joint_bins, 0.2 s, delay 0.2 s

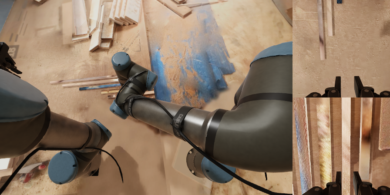R joints -31 -106 -111 -52 89 143, 391 82 45, 0 -2 -100, -99 -10 0, 21. L joints -37 -91 -103 -75 90 137, 402 617 229, 0 0 -100, -99 -10 0, 23. Camera 75 -18 755, 36 0 -93, 0 -100 0

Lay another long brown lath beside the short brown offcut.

117 146 141 98 129 117 178 128 128 128 128 128 128 69
